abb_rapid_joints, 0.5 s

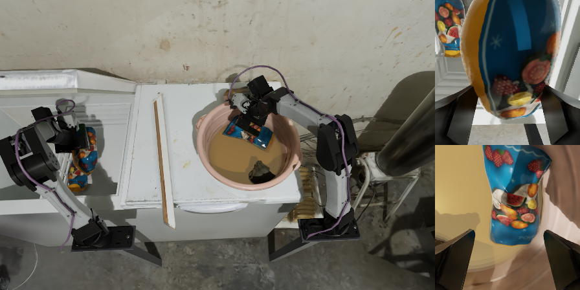R joints 29 121 99 -44 -9 -36, 412 -159 442, 27 33 -90, 90 -41 12, 87. L joints 28 116 72 -26 14 19, 371 563 361, 41 -6 -91, 9 -99 11, 76. Camera -172 21 1338, 48 -3 -88, -4 -100 1
T_ROB_R: MoveAbsJ [29.4,121.0,98.7,-44.2,-9.1,-35.6], vmax, fine, tool0;
T_ROB_R: g_MoveTo 87.0;
T_ROB_L: MoveAbsJ [27.9,115.7,71.6,-25.7,14.2,18.8], vmax, fine, tool0;
T_ROB_L: g_MoveTo 75.7;

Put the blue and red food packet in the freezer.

T_ROB_R: MoveAbsJ [28.5,121.8,96.3,-45.2,-6.0,-37.7], vmax, fine, tool0;
T_ROB_L: MoveAbsJ [28.2,118.9,71.2,-23.1,8.1,21.1], vmax, fine, tool0;
T_ROB_L: g_MoveTo 36.0;
